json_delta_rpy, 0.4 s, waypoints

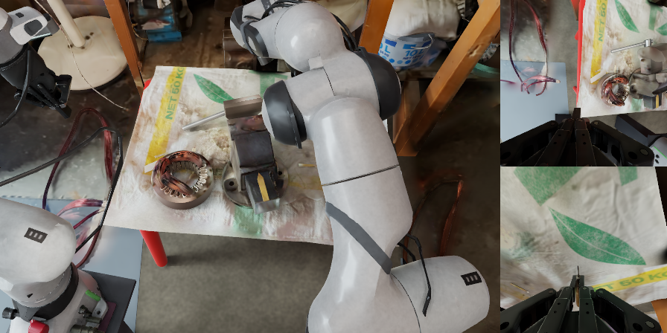R 644 -146 44, -26 -43 -86, 88 -47 -3, 8. L 321 361 250, 5 -30 -95, 17 -94 30, 0. Camera -225 -139 993, 54 11 -83, 19 -98 0

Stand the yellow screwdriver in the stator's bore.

{"right": {"position": {"x": -96.3, "y": 15.1, "z": 158.1}, "rotation": {"roll": 22.2, "pitch": 0.7, "yaw": 20.6}, "grip": 0.00}, "left": {"position": {"x": -0.1, "y": 0.2, "z": 0.0}, "rotation": {"roll": 0.0, "pitch": 0.1, "yaw": -0.1}}}
